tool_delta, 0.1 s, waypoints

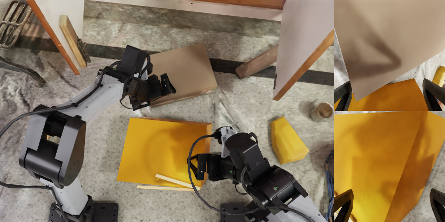R 102 760 152, -54 76 36, 84 50 20, 98. L -26 804 366, 53 83 16, 81 -56 17, 98. Camera 872, 0 93 36, 100 1 0

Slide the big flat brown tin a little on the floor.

R501501500499501500500 L497508498499498496500
